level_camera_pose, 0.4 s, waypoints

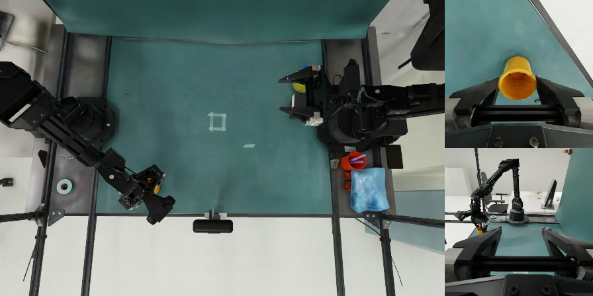R 159 635 257, -100 -2 2, 2 -2 100, 66. L -243 883 32, -2 100 1, -68 -1 -73, 55. Camera 941, 0 98 18, 100 0 0
R540659314400498502502498600066 L439721258498600501432499427055

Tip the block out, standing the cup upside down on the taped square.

R538660314400497502502498600066 L442706263520597484437499422044
